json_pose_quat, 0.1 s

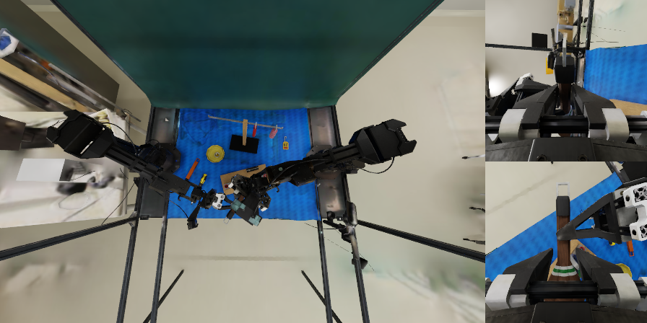R -198 13 253, -37 45 -81, 56 80 19, 33. L -224 33 247, -33 -92 -21, -6 24 -97, 15. Camera -158 7 802, 20 0 -98, 1 -100 0
{"right": {"position": [-0.198, 0.013, 0.253], "rotation": [0.250, -0.260, -0.916, -0.173], "gripper": 0.033}, "left": {"position": [-0.224, 0.033, 0.247], "rotation": [0.150, -0.077, -0.774, 0.610], "gripper": 0.015}}

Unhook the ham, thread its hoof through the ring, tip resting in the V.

{"right": {"position": [-0.199, 0.014, 0.247], "rotation": [0.248, -0.261, -0.918, -0.168]}, "left": {"gripper": 0.000}}
